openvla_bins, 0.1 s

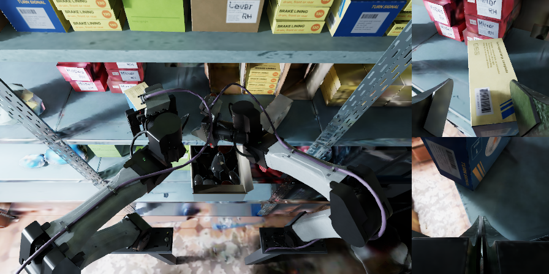R -36 -16 765, -90 -19 40, 39 -75 52, 0. L -170 -78 683, -50 -73 46, 86 -39 32, 77. Camera 679, 1 -52 -85

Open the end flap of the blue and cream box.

129 127 127 127 128 128 0 128 124 132 121 130 125 244
